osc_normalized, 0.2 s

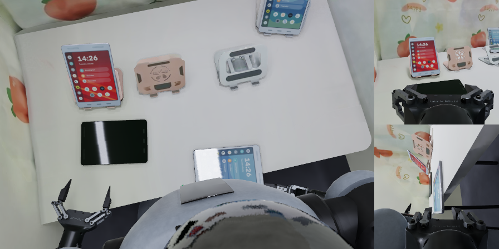R 48 -210 8, 47 88 -13, -6 -11 -99, 42. L 164 265 140, 87 -36 -34, -38 -93 0, 102. Camera 99 23 1005, 18 -4 -98, -22 -98 0

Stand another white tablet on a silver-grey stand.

[0.027, 0.057, -0.005, 0.081, -0.042, 0.006, 0.17, 0.000, 0.000, 0.000, 0.000, 0.000, 0.000, -1.00]
